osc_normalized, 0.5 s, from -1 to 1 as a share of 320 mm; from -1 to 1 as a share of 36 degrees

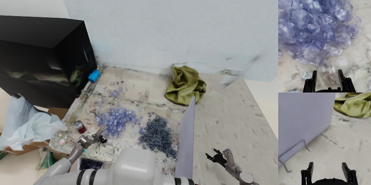R 263 -554 207, 73 39 -56, 48 -87 3, 70. L 357 328 50, 41 -24 -88, -57 -82 -4, 51. Camera -56 -20 1290, 62 4 -78, 8 -100 1

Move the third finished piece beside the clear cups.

[0.000, 0.000, 0.000, 0.000, 0.000, 0.000, -1.00, -0.268, -0.221, -0.023, 0.020, 0.072, -0.813, -0.47]
